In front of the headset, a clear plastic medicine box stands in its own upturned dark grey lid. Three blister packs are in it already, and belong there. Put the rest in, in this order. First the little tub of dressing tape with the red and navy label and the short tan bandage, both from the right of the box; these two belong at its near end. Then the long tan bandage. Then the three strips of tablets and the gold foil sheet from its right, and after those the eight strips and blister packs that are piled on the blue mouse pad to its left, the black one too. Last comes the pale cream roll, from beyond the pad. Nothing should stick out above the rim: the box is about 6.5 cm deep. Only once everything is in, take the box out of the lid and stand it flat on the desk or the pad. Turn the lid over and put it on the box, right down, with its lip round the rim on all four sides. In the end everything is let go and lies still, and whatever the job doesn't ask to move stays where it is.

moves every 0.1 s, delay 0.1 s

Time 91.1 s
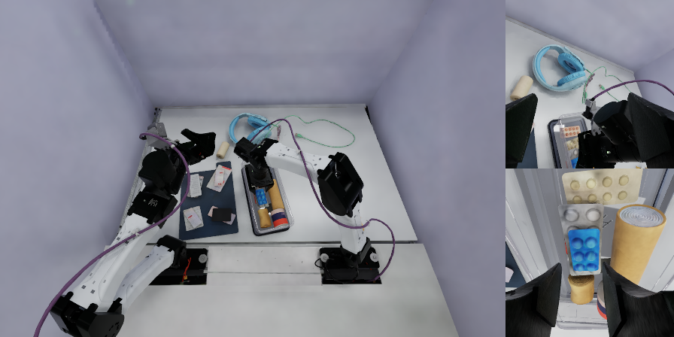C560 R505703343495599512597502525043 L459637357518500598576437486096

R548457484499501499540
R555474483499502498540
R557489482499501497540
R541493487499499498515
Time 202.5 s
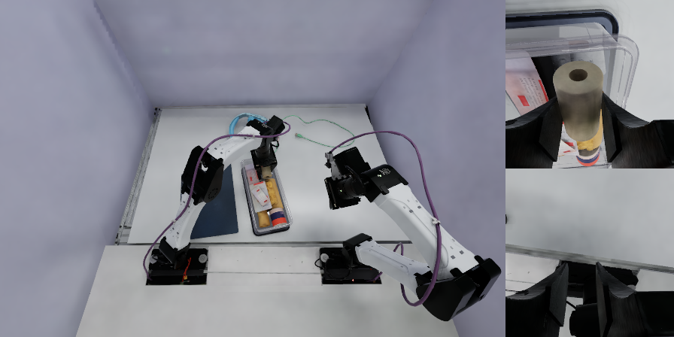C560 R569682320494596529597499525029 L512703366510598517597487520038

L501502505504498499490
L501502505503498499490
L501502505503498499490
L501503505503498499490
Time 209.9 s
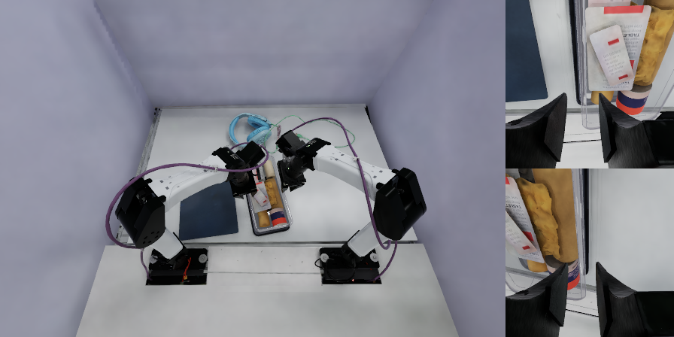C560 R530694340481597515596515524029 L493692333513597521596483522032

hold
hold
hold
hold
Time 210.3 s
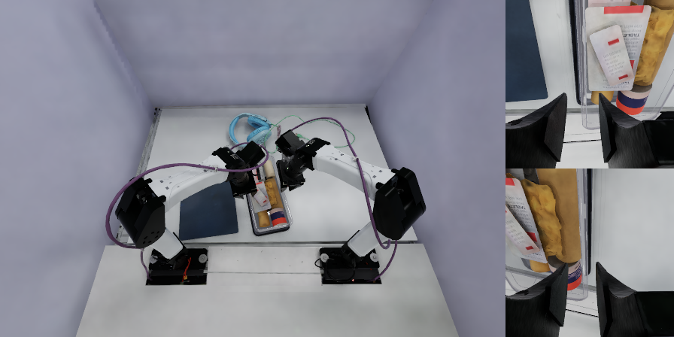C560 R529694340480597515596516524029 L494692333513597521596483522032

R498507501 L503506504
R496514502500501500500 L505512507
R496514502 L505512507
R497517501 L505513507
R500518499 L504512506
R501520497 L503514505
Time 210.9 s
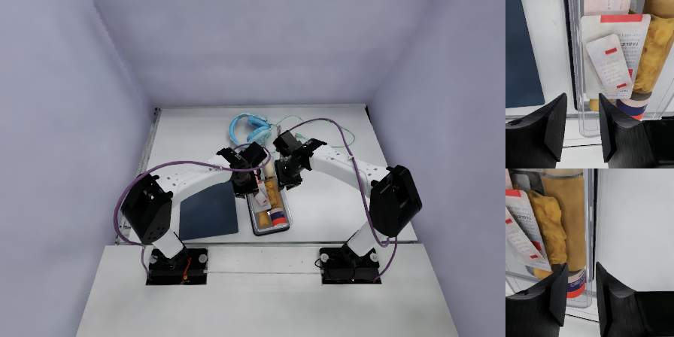C560 R527696342479596517596517524029 L495695334512597521596483522032

R503517496 L501513503
R503516496 L500512502
R503514497 L500510502
R503516497 L499511502
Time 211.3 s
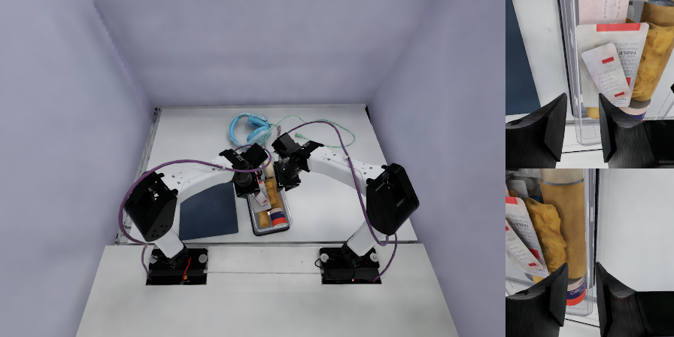C560 R526699342479596517596517524029 L496698335513597522596482522032

R503517497 L499513501
R504516496 L498512501
R504513495 L498509501
R504510495 L498506501
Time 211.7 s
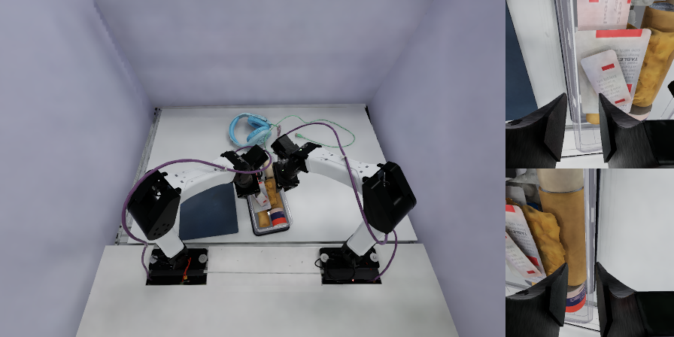C560 R526701343479596517596517524029 L497701336513597522596482522032

R505508495 L498504500
R505508494 L497504500
R506508494498500497500 L496504499500501501495
R506508494498500497500 L496504499500501501495
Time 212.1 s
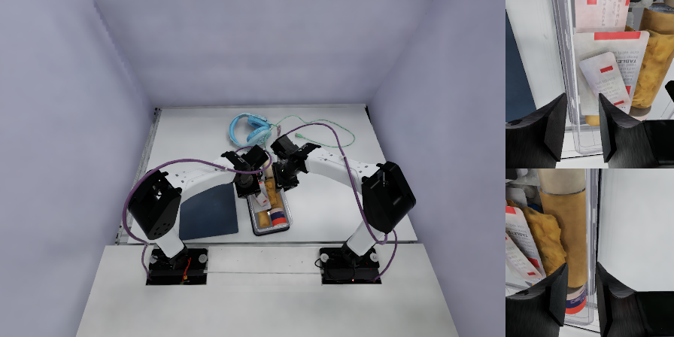C560 R525702343478596517596517524029 L497701336513597522596482522032

R506507494498500498495 L496503499499501501492
R504505496499500498495 L498501500500501500495
R503502498500500499485 L499500501500501500486
R500499501501500500488 L500500500500501500488
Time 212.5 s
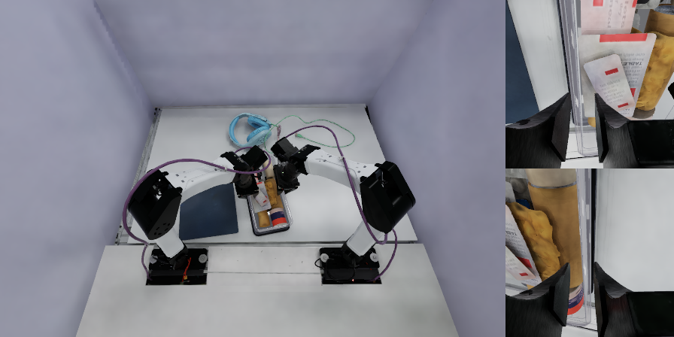C560 R527704341480597515596516523023 L496702336513597522596483522023

R500499501501500500480 L501500499500501500480
R500499501501500500487 L501500499500500500487
R500499501501500500494 L501500499500500500494
hold
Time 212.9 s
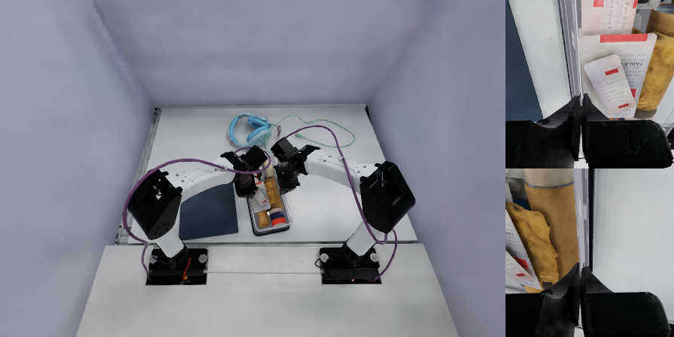C560 R527704341481597515596515524003 L496702336512597522596483521003

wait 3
R499493501 L501494500
R499488501 L501488500
R500481501 L501481500
R499474501 L500474501
R495467501 L496467501
R490462501 L491464501
R476468501 L478469500
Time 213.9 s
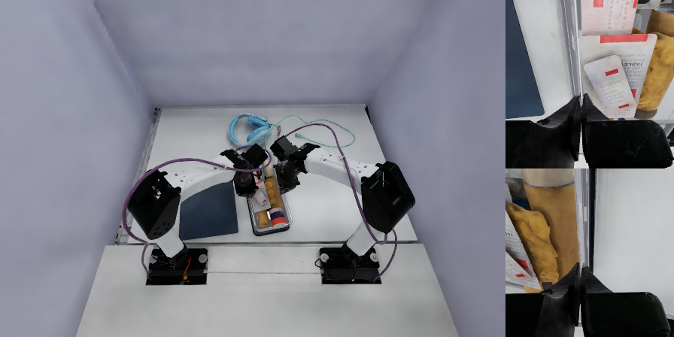C560 R527701341482597514596514524002 L495699336511597520597485521003

R461475501 L464475499
R460482501501501503499 L463482499
R456490500 L458489498
R457492499 L459492498
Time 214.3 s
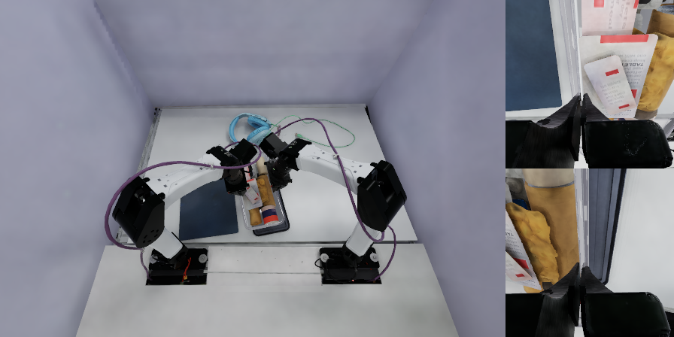C560 R517697340482597516596514525002 L486694335510597521597485521002

R462492500 L464492499
R459491500 L462491499502500497499
R459490500 L462491500502501497499
R464491501 L466491500502501496499
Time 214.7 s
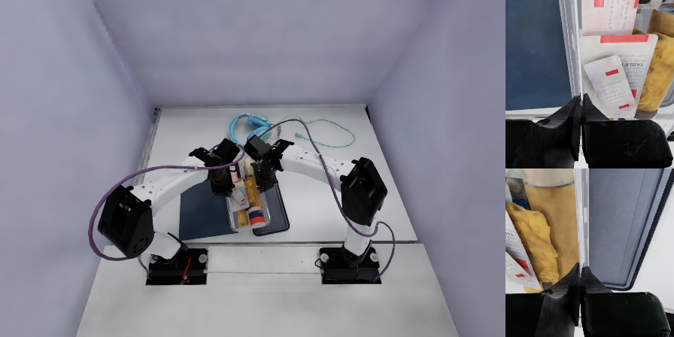C560 R505697339481597515596515525002 L474695334509598520597486522002

R461492500 L463491500502501496499
R461492499 L463492499502501496499
R465492499 L468492498502501496499
R462492499 L465492497502501497499
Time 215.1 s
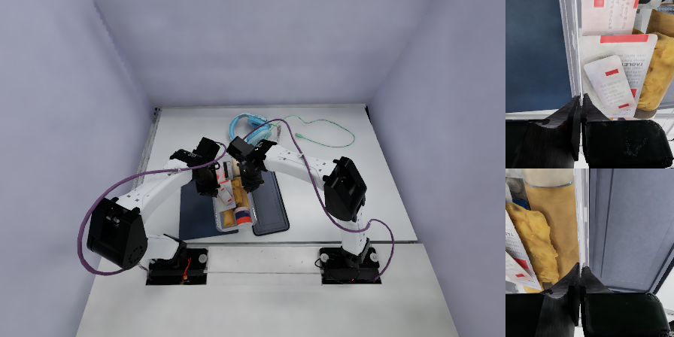C560 R492698339480597515595516525002 L461695334510597520596486523003

R464493498 L466492497501502496499
R467493499500503499499 L469493498502502496499
R472500498500503499499 L474499498501502496499
R480503498500503498499 L483503498501502496499
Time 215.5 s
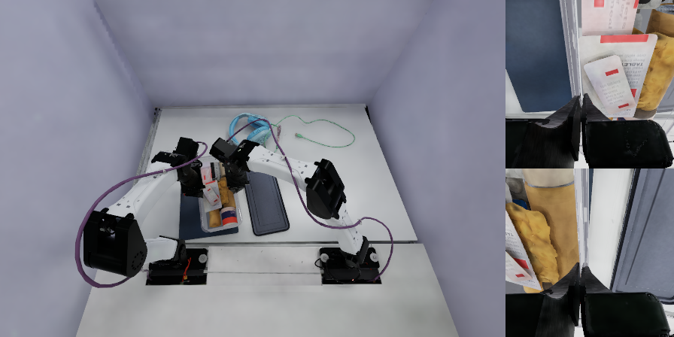C560 R479698339479597515595517526002 L448695334509598520596486523003

R486505499500503498499 L489504499502502495499
R492506502501503498499 L495506501503502495499
R497506503501503499499 L500506503503502495499
R500505505502502499499 L503504504504502496499
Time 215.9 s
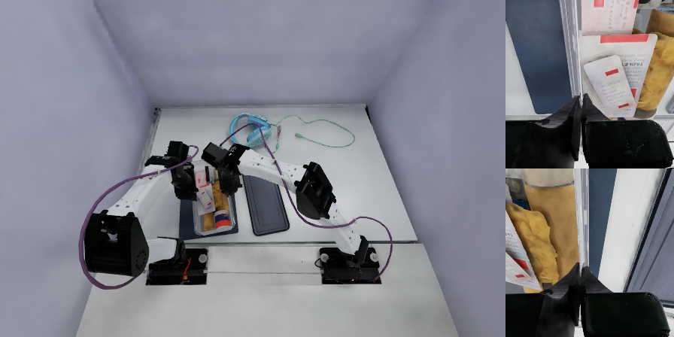C560 R474702337480597513595516525002 L443699332510598518596486523003

R500505507502502500499 L503503506504501496499
R499504507 L503502505504501497499
R499505506 L502502505503501497499
R499506506 L502503505503501497499
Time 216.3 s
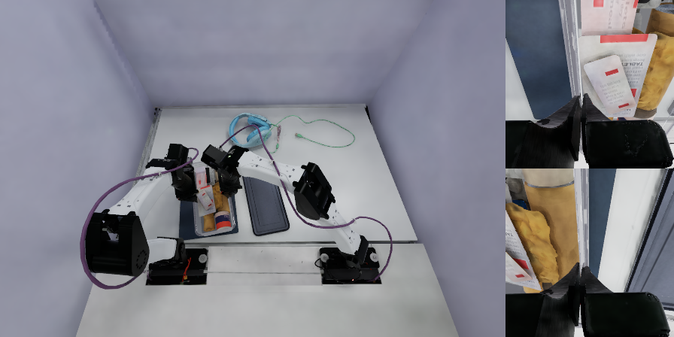C560 R474703337481597514596515525002 L443701332511598518596485523003

R499509505 L503505505503501497499
R499507505 L503504506503500497499
R499506505 L503502506503500497499
R499506505 L504501506503500497499
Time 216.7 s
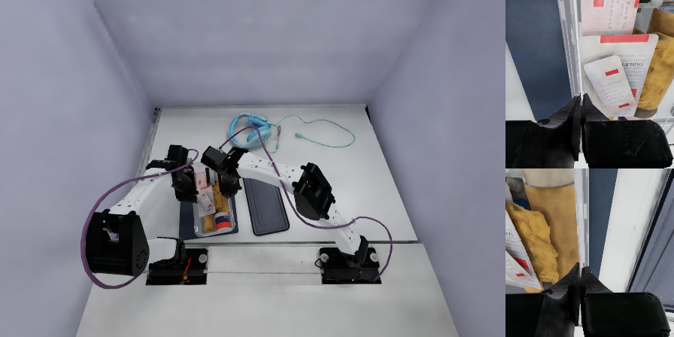C560 R474704336481597515596515525003 L443702331511598518596485522002

R499506505 L504501506503500497499
R499506505 L504501506503500497499
R499506505 L504501506503500497499
R499506505 L504501506503500497499
R499506505 L504501506503500497499
R499506505 L504501506503500497499
R499506505501501500521 L504501506503500497521
R499506505501501500521 L504501506503500497521
R500497505501501500518 L503492506503500497518
R504487504 L500482503
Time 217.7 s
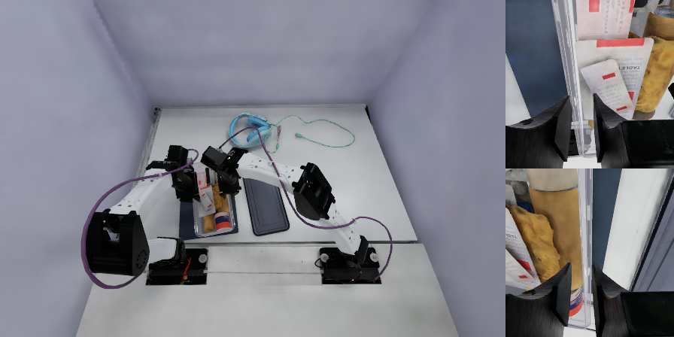C560 R473704337480597515595516525022 L443703332513597521596483521022

R506478502 L497472500
R507468502 L496462500
R509459502 L496453499
R513455500499501497500 L496449496
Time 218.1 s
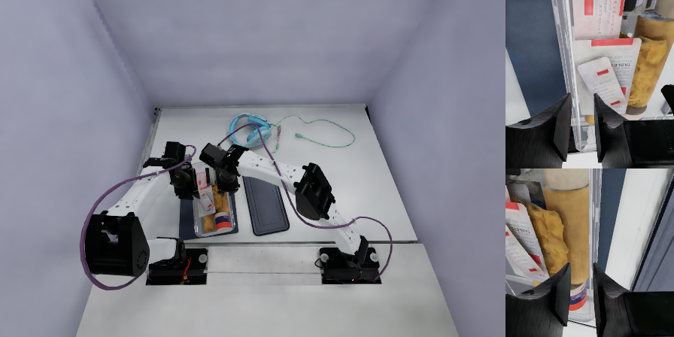C560 R472699338478596516595518525023 L443697334514596523596481522022

R526459500498501500500 L510458494498501503500
R541467499497501502500 L524469494498501505500
R544478497496501501500 L524482492497501505500
R542469502499501508505 L527490494497499506500
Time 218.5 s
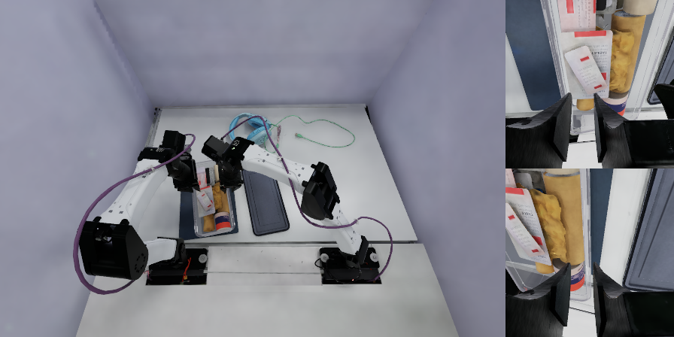C560 R478693337479597514596517522023 L448687336515596525596480519022

R533463505502499515505 L524494499498496507500
R538467502502498517500 L528496503499495509500
R540467504502498518500 L533495505501496508500
R538468507502498519500 L532494508503495508500
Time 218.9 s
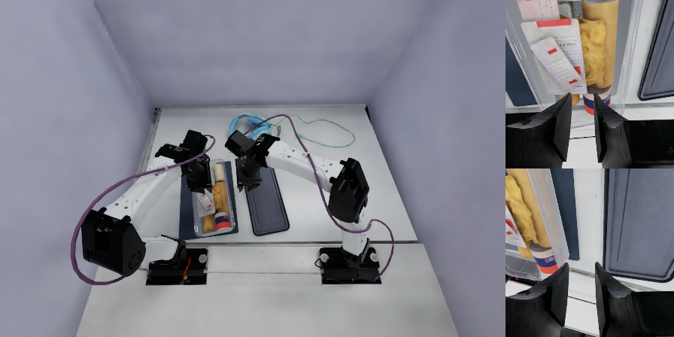C560 R492688337472595512595525518027 L458687335512597521597484517022

R537470506502497519500 L531494510504494508500
R537472504502497518506 L532493512505494508505
R538474501502496518506 L532493513505495508505
R537474500502496517500 L532493513506495508500
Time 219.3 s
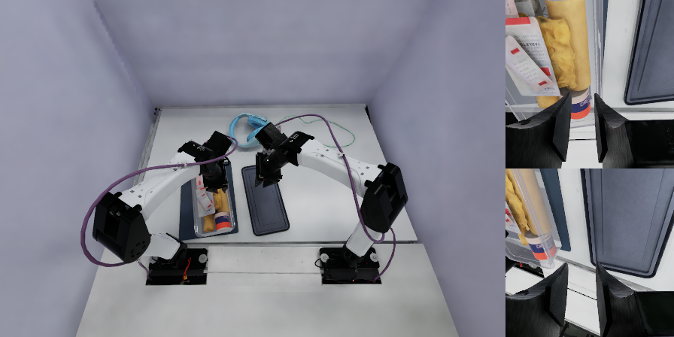C560 R506683339459590513591539514031 L470688336506597521598490517025

R538474500502495518500 L532495513506495508500
R538474499502495518500 L532496512506495508500
R539476498502495517500 L531498511505495508500
R538477496502494517506 L525507510507496508500
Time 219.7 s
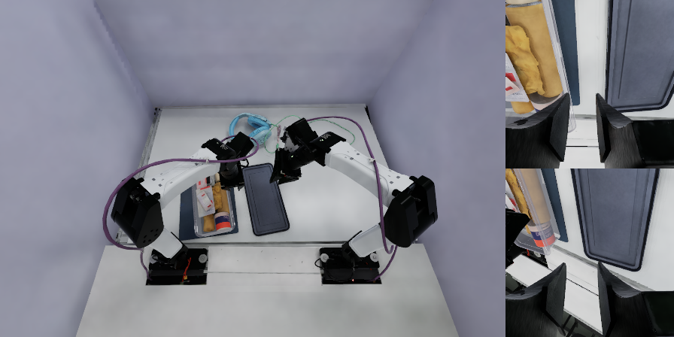C560 R520678341447584514585552511033 L483689339502597524598494518027

R534478495502494516506 L517513507508496507500
R529480493502493514500 L510516506509497507500
R524482491501493512500 L506516507509497506500
R516486488500493509500 L502513506508497506500
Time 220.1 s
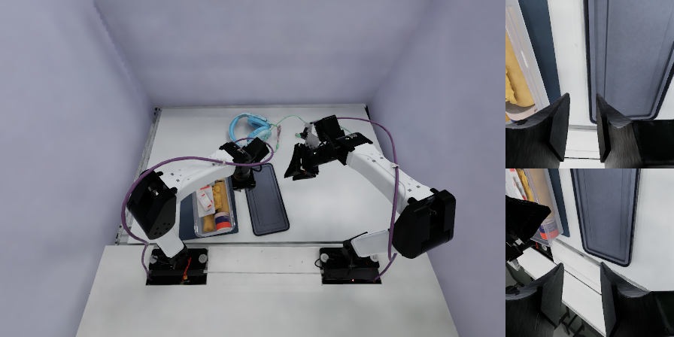C560 R532674344437576516577563510038 L491694340499596528598496518027

R513488486499493508500 L499513505507497505500
R511489486499494507500 L498510505507498505500
R511489487499494507500 L497509504506498505500
R511488488499495506500 L497508504505499505500
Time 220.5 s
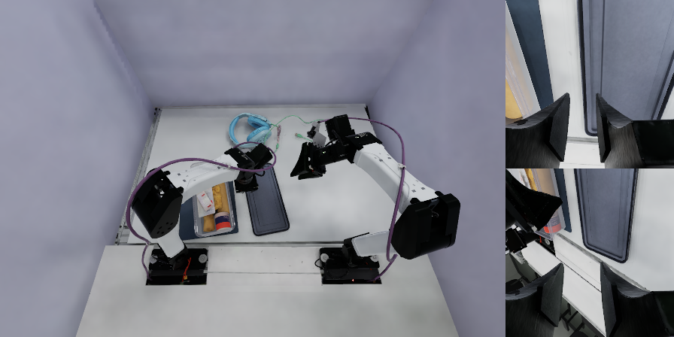C560 R536672344432572515573567511038 L492698341497595532598496520027

R509489488499495506500 L497508503505499505500
R508489488499496506500 L496508502505499505500
R508488488500496506500 L496508502505499506500
R507489488500496505500 L496506502504499506500
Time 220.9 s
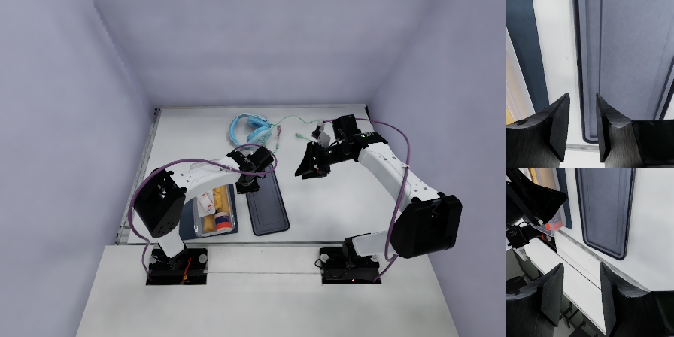C560 R539671344430570514571569511038 L493701341497594535598496520027

R504490488500496505500 L495504503504499505500
R501491488499496504500 L493502502503499505500
R500491489499496504500 L492500501503499505500
R500491489499496503500 L492499501503499505500
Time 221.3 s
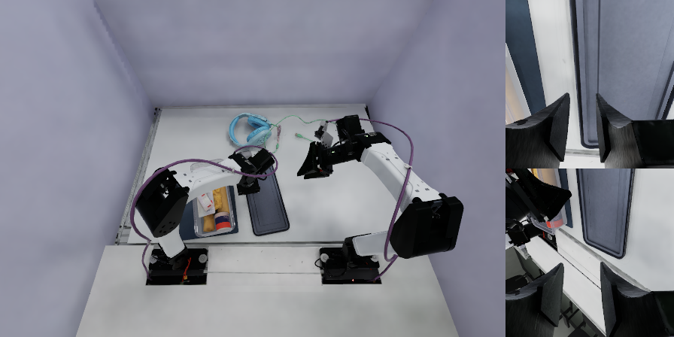C560 R541671343428568514570571512038 L494703341497593536598496520027

R500491490499497503500 L493499501503499505500
R500492492500497502500 L493499500502500505500
R499492495 L495499499501500504500
R499494498 L495499499
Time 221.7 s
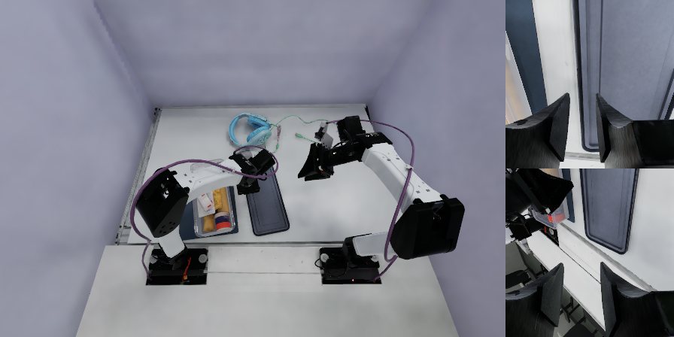C560 R541670341427567512568572513038 L493702342494592538598497520027

R500496501 L496500498
R500497503 L497500498
R500497504 L499500499
R500498503
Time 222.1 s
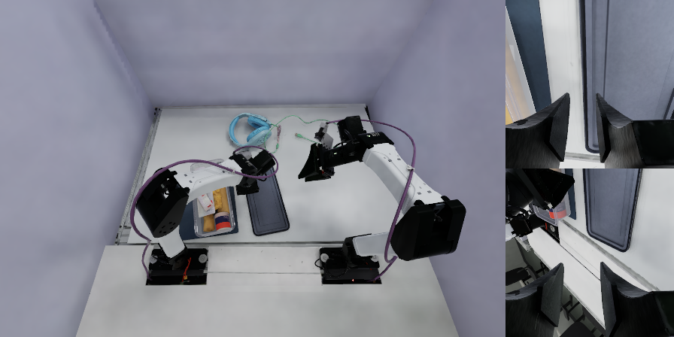C560 R541669340426567511567573514038 L492702341492592538598500521027

R500500502
hold
L502499500
L502499500
hold
L502499501
L502499501
L502499501
L502499501
L502499501
L502499501
L502499501
L502499501
R499500501499501504500 L501508501495500498500
R497498501499501508500 L501517501490499497500
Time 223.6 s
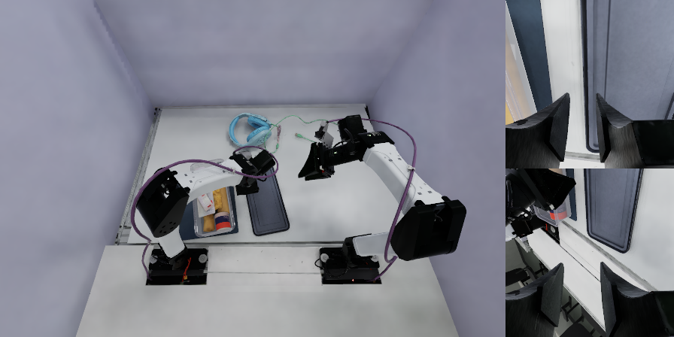C560 R541668341426566512567573514038 L492702341492592538598500520027

R496497500498502511500 L500524501490499497500
R495497498497501513500 L499527502492499498500
R493495496497501515500 L501523502496501498500
R493492496498500516500 L502522501498502498500
